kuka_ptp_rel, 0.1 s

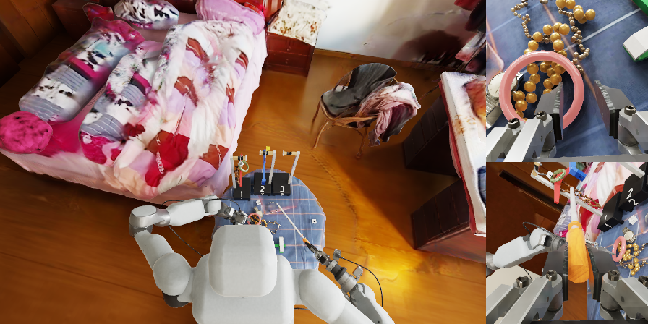R joints 39 -40 -125 106 93 -1 -64, 219 -289 231, 71 70 -5, 32 -38 -86, 18. L joints 0 -51 73 -86 -23 -5 36, 373 -26 23, -10 -67 -74, -91 37 -21, 27. Camera -100 -13 1442, 53 2 -84, 2 -100 -1

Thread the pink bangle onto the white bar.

R: GRIP(0.0)
L: PTP_REL {A1 0.21, A2 -0.26, A3 0.06, A4 0.44, A5 0.11, A6 -0.22, A7 -0.13}
L: GRIP(24.6)
